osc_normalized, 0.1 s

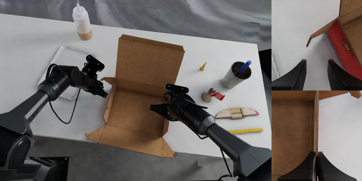R 267 -117 98, 23 -2 -97, -6 -100 1, 3. L 337 181 103, 33 -24 -91, -51 -86 5, 31. Camera -2 14 851, 42 2 -91, 14 -99 5

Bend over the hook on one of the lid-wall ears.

[-0.015, -0.003, 0.003, -0.003, 0.017, -0.013, 1.00, 0.000, 0.000, 0.000, 0.000, 0.000, 0.000, 0.39]
